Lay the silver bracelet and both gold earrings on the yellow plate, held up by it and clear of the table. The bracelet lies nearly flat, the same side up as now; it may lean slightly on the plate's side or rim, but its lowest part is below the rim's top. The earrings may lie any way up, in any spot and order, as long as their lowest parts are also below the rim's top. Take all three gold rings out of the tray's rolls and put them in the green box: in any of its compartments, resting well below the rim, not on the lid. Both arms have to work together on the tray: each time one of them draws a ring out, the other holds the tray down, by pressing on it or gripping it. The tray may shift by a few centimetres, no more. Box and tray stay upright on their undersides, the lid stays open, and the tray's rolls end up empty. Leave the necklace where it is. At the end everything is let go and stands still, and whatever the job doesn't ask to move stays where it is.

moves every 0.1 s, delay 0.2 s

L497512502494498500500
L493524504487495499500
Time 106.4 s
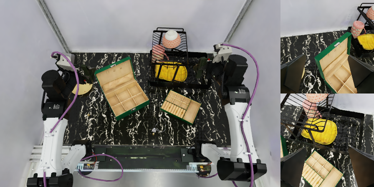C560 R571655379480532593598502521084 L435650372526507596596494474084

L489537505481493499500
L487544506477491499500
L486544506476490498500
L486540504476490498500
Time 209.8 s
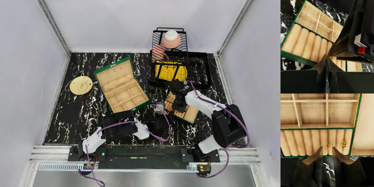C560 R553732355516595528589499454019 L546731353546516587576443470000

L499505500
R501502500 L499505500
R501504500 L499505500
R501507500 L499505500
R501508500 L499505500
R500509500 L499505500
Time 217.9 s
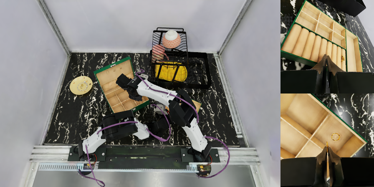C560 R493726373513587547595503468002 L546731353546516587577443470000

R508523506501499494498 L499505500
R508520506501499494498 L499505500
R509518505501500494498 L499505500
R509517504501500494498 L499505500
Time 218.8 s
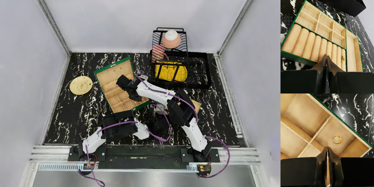C560 R492729374513587548595503468002 L546731353546516587577443470000

R509516504501500494498 L499505500
R510515504501500494498 L499505500
R510515504501500494498 L499505500
R509515504501500494498 L499505500
R510516504501500494498 L499505500
R513521505501500494498 L499505500
R516526506501500494498 L499505500
R515525506501500494498 L499505500
R512519506501499495498 L499505500
R508513506502499496514 L499505500
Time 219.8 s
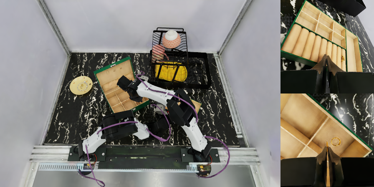C560 R494732374514587547595502468002 L546731353546516587577443470000

R507512504502499495510 L499505500
R508512503501499495508 L499505500
R508511503501499495500 L499505500
R508511503501499495500 L499505500
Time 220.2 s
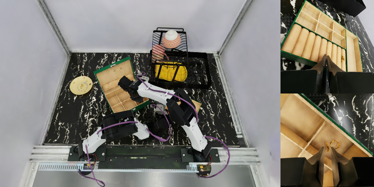C560 R494733375514587547595503467013 L546731353546516587577443470000

R508511503501499495500 L499505500
R506497502501499495500 L499505500
R503483501501499495500 L499505500
R506461493501500496500 L499505500
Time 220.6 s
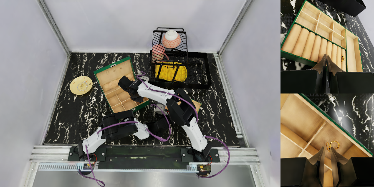C560 R495733375514587548595502468012 L546731353546516587577443470000

R507442486501500497500 L499505500
R523437477500501497500 L499505500
R538431473500503498500 L499505500
R546437476502504500500 L499505500
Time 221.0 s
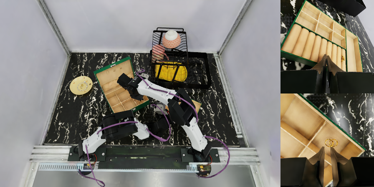C560 R496726375516587547595500468012 L546731353546516587577443470000

R552451481501506500500 L499505500
R554470486500507498500 L499505500
R542485493499507497500 L499505500
R540490494499506498500 L499505500
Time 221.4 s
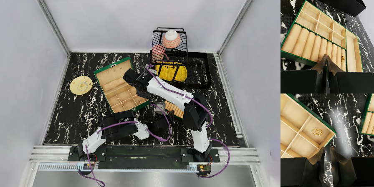C560 R506709369516586548594501466012 L546731353546516587577443470000

R540487492500506499500 L499505500
R547484490500506500500 L499505500
R537482494501505501500 L499505500
R536487492500503501500 L499505500
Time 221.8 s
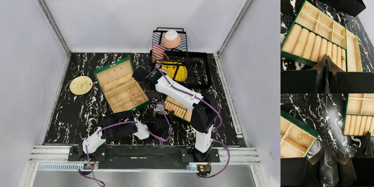C560 R519707368522587545592498460012 L546731353546516587577443470000

R537497489498502501500 L499505500
R544505485496502501500 L499505500
R532501490498501503500 L499505500
R525504490497499505508 L499505500
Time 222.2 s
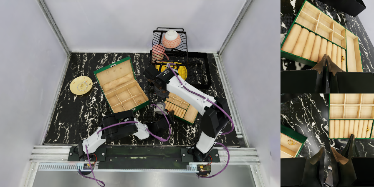C560 R531705366525587543589497455012 L546731353546516587577443470000

R521511488496498507508 L499505500
R527521484493498507506 L499505500
R521516488495498506500 L499505500
R516515489496497507505 L499505500
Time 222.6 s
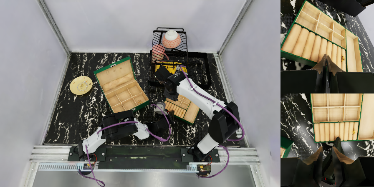C560 R543708362525589538588496452019 L546731353546516587577443470000

R514519489496496508505 L499505500
R520526485494497509505 L499505500
R516520489496498507500 L499505500
R510519493498497507500 L499505500
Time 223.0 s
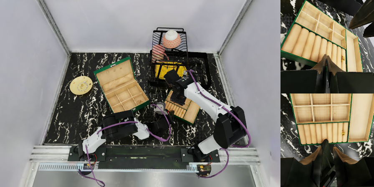C560 R552715358523592532587495452023 L546731353546516587577443470000

R504518496501496506500 L499505500
R505521494500496506500 L499505500
R507519495501497505500 L499505500
R504514498502497505500 L499505500
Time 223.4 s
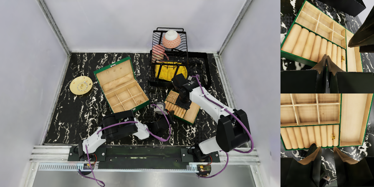C560 R558722354520594527587495452024 L546731353546516587577443470000

R500508501502497505500 L499505500
R497506502502498505500 L499505500
R496506502502498504500 L499505500
R496509500502499504500 L499505500
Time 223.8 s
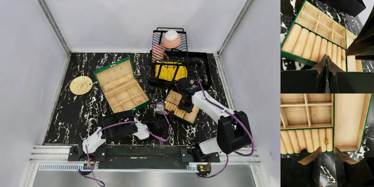C560 R561727353519594527588496453024 L546731353546516587577443470000

R497509499501499504500 L499505500
R497509500501499504500 L499505500
R497508501502499504500 L499505500
R496506501501499503500 L499505500
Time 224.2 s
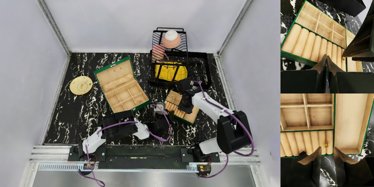C560 R562730353518594527588497453024 L546731353546516587577443470000

R496504500501499503500 L499505500
R495501501501499503500 L499505500
R496501501501499503500 L499505500
R496501500500499503500 L499505500
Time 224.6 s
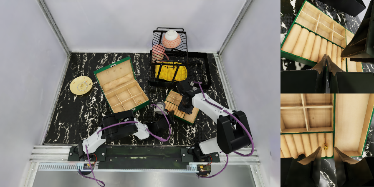C560 R562731353518594528588497453024 L546731353546516587577443470000

R496501499 L499505500
R496501499 L499505500
R496501499 L499505500
R496501499 L499505500
R496501499 L499505500
R496501499 L499505500
R497501499 L499505500
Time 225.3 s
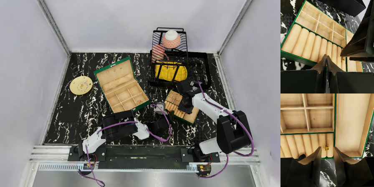C560 R562731353517594529588498453024 L546731353546516587577443470000

R498501499 L499505500
L499505500
L499505500
L499505500
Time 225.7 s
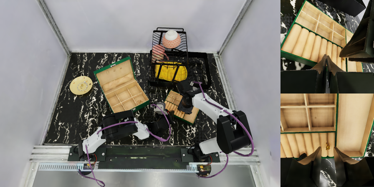C560 R561732353516595528588499453024 L546731353546516587577443470000

L499505500
R500502499 L499505500
R501504499 L499505500
R501506499 L499505500
R500507500 L499505500
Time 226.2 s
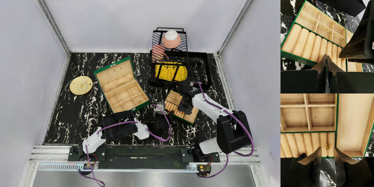C560 R561732352515595528589499454024 L546731353546516587577443470000

R499507502 L499505500
R499510502 L499505500
R499511502 L499505500
R499511502 L499505500
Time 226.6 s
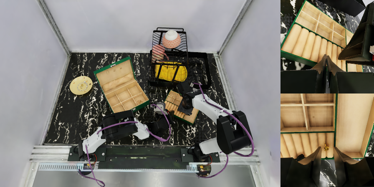C560 R561733352515595528589500454025 L546731353546516587577443470000

R499511502 L499505500
R499510502 L499505500
R499510502 L499505500
R499510502 L499505500
R499511502 L499505500
R499510502 L499505500
R499510502 L499505500
R499510502 L499505500
R499511502 L499505500
R499510502 L499505500
R499510502 L499505500
R499511502 L499505500
R499511502500500500475 L499505500
R499510502500500500475 L499505500
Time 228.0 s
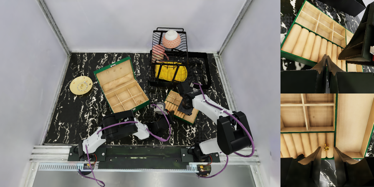C560 R561733352515595528589500454025 L546731353546516587577443470000

R499510502500500500483 L499505500
R500510500499501499493 L499505500
R500510500499501499493 L499505500
R500510500499501499493 L499505500
